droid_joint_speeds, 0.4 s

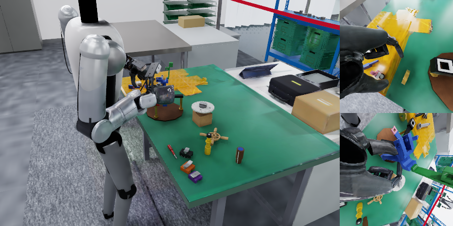R joints 8 -2 27 -106 21 -11 14, 344 -76 202, 40 85 -34, 91 -42 2, 16, tips 64 135 59, 40 128 141, 26 99 68, 2 107 71, -20 113 68. L joints -9 36 -27 -95 -11 -23 18, 350 247 83, -10 -52 -85, -98 19 1, 69, tips 60 -111 107, 3 -154 154, -8 -97 68, -29 -99 69, -49 -97 67. Camera -161 -1176 768, 38 77 -51, 90 -44 0

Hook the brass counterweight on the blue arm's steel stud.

[0.00, 0.00, 0.00, 0.00, 0.00, 0.00, 0.00, 1.00, 0.000, 0.000, 0.000, 0.000, 0.000, 0.000, 0.000, 0.000, 0.000, 0.000, 0.000, 0.000, 0.000, 0.000, 0.000, 0.04, -0.07, -0.03, 0.07, -0.05, 0.10, -0.07, 0.27, 0.000, 0.000, 0.000, 0.000, 0.000, 0.000, 0.000, 0.000, 0.000, 0.000, 0.000, 0.000, 0.000, 0.000, 0.000]
